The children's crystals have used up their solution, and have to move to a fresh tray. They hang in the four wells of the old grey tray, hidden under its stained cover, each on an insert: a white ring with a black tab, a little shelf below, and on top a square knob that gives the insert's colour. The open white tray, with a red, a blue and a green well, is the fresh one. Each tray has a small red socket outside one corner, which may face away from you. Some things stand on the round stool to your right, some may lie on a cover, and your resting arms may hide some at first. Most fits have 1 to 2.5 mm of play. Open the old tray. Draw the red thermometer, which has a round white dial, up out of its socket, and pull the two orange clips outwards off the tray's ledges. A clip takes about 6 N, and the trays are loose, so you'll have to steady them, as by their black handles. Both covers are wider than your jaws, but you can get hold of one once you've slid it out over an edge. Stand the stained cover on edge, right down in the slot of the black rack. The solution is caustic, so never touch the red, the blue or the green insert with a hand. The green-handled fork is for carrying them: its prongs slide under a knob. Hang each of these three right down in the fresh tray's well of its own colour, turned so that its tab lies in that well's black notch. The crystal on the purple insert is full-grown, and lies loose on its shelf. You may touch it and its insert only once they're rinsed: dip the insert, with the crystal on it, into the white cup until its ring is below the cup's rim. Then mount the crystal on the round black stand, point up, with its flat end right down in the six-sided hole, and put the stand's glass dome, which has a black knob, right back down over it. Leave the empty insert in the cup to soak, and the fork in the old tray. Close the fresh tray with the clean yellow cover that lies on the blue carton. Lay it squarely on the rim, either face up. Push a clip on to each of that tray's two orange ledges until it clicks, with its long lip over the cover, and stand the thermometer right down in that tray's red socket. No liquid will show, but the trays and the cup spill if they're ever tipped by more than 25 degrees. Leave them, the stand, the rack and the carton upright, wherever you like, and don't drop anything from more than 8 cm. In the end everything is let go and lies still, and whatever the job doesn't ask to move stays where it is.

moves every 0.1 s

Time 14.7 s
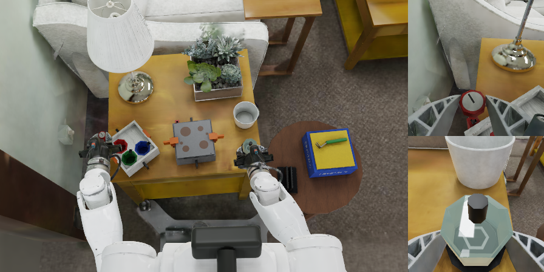C569 R534852369491564576599500512064e572772248 L395827375485550585599500517029e433776238

L500505501
L500505501
L500506501
L500505501
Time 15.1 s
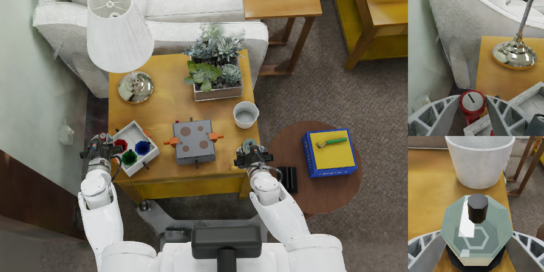C569 R534852369491564576599500512064e572772248 L395829375485550585599500517029e433776238

L500505501
L500506501
L500505501
L500505501
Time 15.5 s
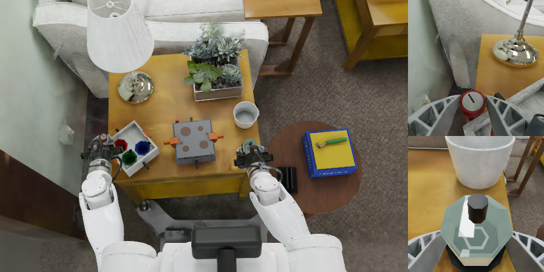C569 R534852369491564576599500512064e572772248 L395832375485550585599500517029e433776239

L500506501
L500505501
L500504500
L500500500
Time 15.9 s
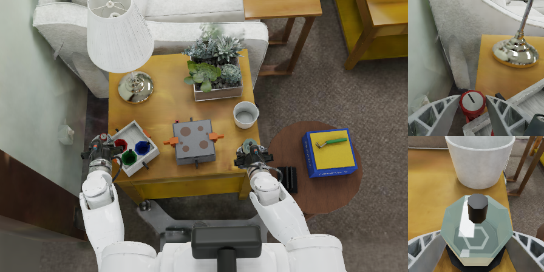C569 R534852369491564576599500512064e572772248 L395832375485550586599500517029e433776239

hold
hold
hold
hold
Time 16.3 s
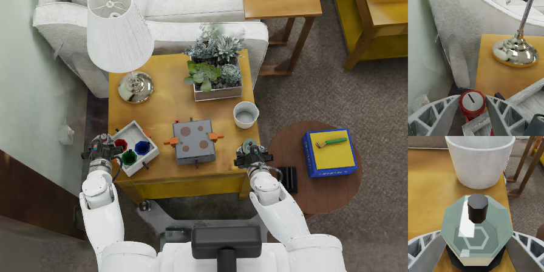C569 R534852369491564576599500512064e572772248 L395832375485550585599500517029e433776239

L499500500501500500518
R500501500 L499500500501500500518
R500501500500500500523 L500500500500500500512
R500501500500500500523
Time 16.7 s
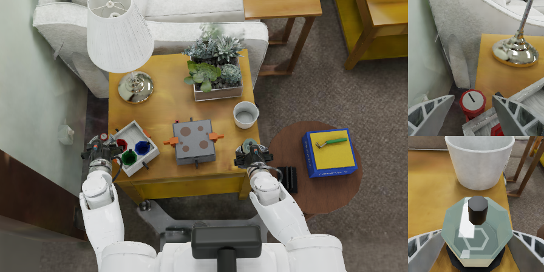C569 R534852370491564576599500512077e572772248 L395832375485550585599500517045e433776239

R500502499500500500516
R500503498
R501503497
R501503497
R500503497
R501504497 L501492492
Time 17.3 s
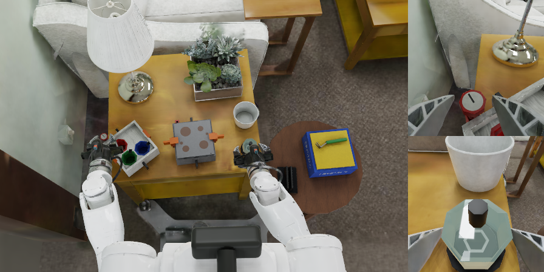C569 R533851370490563577599500512086e572772248 L396832375485550585599500517045e433776239

R501503497 L502484485
R502495490 L501477482500500500495
R503486482 L501473484500500500495
R504484478 L500467491500500500484
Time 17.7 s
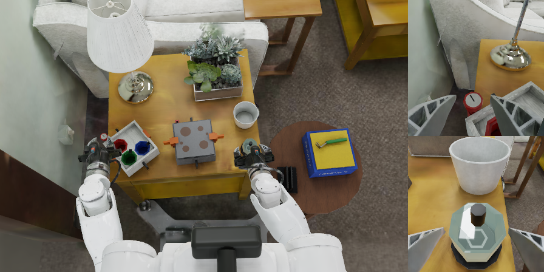C569 R534847367490563577599500512086e574771244 L397822369486550585599500517038e434774232

R504487478 L500465496500500500485
R503492482 L499470500501500501491
R503487484498500500492 L498484500
R503482485498500500492 L498497499
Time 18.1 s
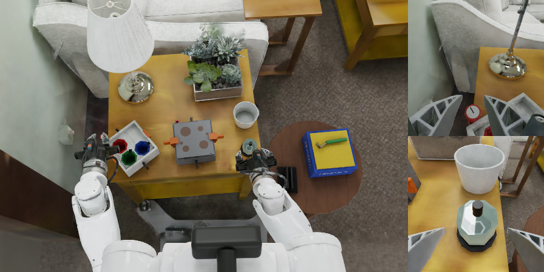C569 R534840361490564576599501512081e577769238 L397813369486549586599500517026e433774230

R502485489500500499489 L498501499
R502489492499500499484
R502490495499500500484
R502488498500500500484
